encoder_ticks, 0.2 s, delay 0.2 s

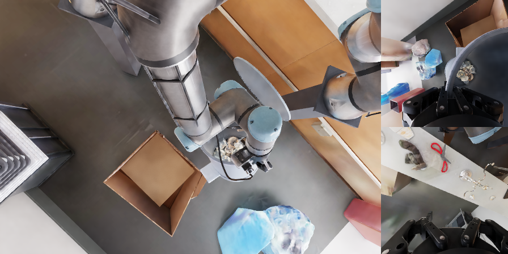R joints 45 -128 111 -94 -69 -41, 373 -469 1226, 48 3 -88, -1 100 3, 88. L joints -35 -43 105 -180 -91 -88, -297 -237 738, -28 -38 -88, 53 70 -47, 9. Camera -309 89 1525, 5 -10 -99, 34 -93 11
2563,597,3316,977,1261,1583,88,1654,1558,3239,3,1013,1049,9

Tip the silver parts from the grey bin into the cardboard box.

2563,597,3316,977,1261,1583,88,1459,1624,3294,-420,1193,907,0
